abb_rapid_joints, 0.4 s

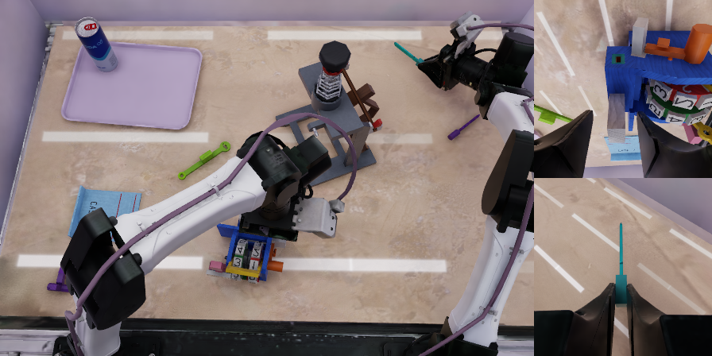R joints -14 141 105 6 -52 -25, 618 -332 60, 71 63 -31, 66 -75 -1, 11. L joints -53 115 100 -73 1 47, 245 33 101, 1 -1 -100, -99 15 -1, 43. Camera 1 -10 907, 37 3 -93, 2 -100 -2
T_ROB_R: MoveAbsJ [-13.6,141.0,105.4,5.9,-52.3,-24.6], vmax, fine, tool0;
T_ROB_R: g_MoveTo 10.7;
T_ROB_L: MoveAbsJ [-53.1,115.4,99.7,-73.1,0.5,47.4], vmax, fine, tool0;
T_ROB_L: g_MoveTo 43.3;

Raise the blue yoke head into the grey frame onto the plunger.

T_ROB_R: MoveAbsJ [-13.6,141.0,105.8,5.7,-52.3,-24.5], vmax, fine, tool0;
T_ROB_R: g_MoveTo 0.0;
T_ROB_L: MoveAbsJ [-53.2,114.4,98.2,-73.0,0.3,47.4], vmax, fine, tool0;
T_ROB_L: g_MoveTo 42.1;
